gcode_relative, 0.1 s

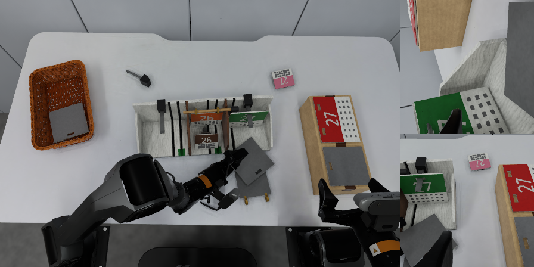R 113 -309 291, 87 2 -48, 1 -100 -1, 100. L 230 -111 58, 57 -75 -35, -21 29 -94, 99. Camera -5 3 877, 37 -1 -93, 0 -100 1

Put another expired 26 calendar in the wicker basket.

T2 G91 G1 X1.9 Y-2.1 Z0.0 A0.0 B0.0 C0.0 S99.6
